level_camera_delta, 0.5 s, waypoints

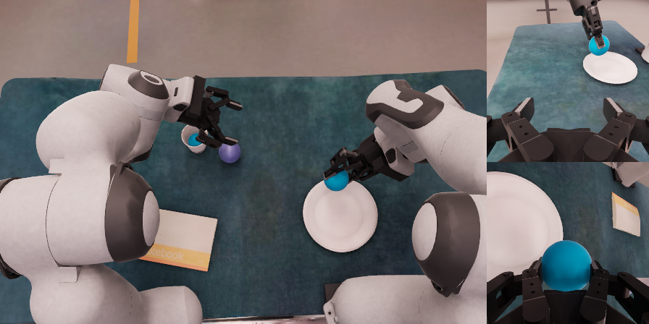R 236 1031 299, -59 74 -31, -80 -59 12, 49. L -17 972 418, 85 51 -10, -11 0 -99, 85. Camera 1151, 0 95 31, 100 0 0

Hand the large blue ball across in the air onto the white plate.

R546531429474479467460 L412530509501500504500
